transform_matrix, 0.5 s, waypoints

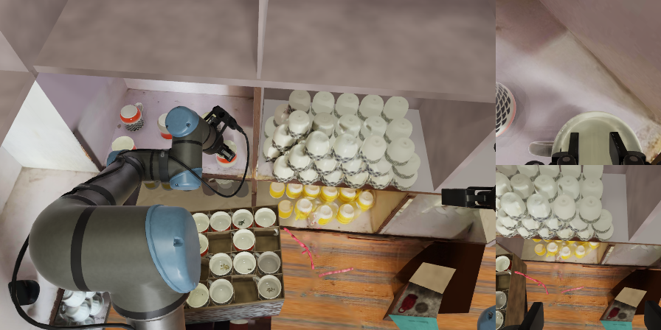R 372 -372 431, 48 -1 -88, -1 -100 1, 88. L 709 93 58, 31 -32 -89, -71 -70 1, 30. Camera 79 26 1027, 51 0 -86, 0 -100 0
right matrix: 0.879 -0.013 0.477 0.372 -0.007 -1.000 -0.015 -0.372 0.478 0.010 -0.879 0.431; gripper: 0.088
left matrix: 0.629 -0.712 0.313 0.709 -0.633 -0.703 -0.325 0.093 0.451 0.006 -0.893 0.058; gripper: 0.030

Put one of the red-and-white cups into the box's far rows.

left matrix: 0.719 -0.614 0.326 0.598 -0.555 -0.790 -0.262 0.102 0.418 0.007 -0.908 0.066; gripper: 0.060
